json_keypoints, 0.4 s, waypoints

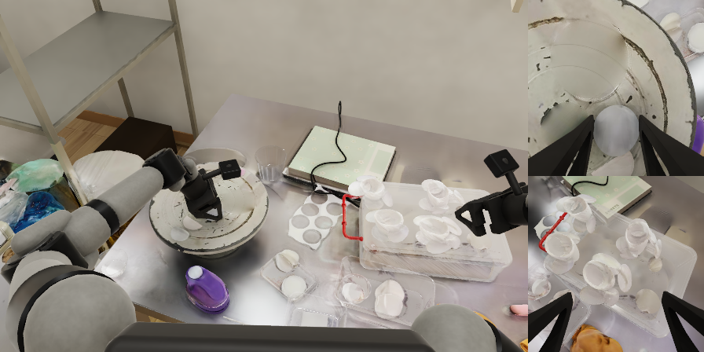R 487 -401 254, 64 29 -71, 42 -91 1, 90. L 561 157 152, 14 -36 -92, -93 -37 0, 45. Camera -92 -7 906, 71 5 -70, 4 -100 -3
{"right": {"points": [410.0, -435.4, 339.4, 464.1, -351.1, 253.6, 509.8, -450.8, 254.5]}, "left": {"points": [543.8, 200.2, 262.4, 530.5, 145.3, 151.6, 590.9, 169.6, 151.5]}}

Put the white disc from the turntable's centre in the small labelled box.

{"right": {"points": [410.7, -435.5, 341.0, 465.0, -351.2, 255.3, 510.9, -450.8, 256.5]}, "left": {"points": [546.2, 199.3, 269.9, 535.5, 144.3, 159.5, 592.1, 166.2, 159.8]}}
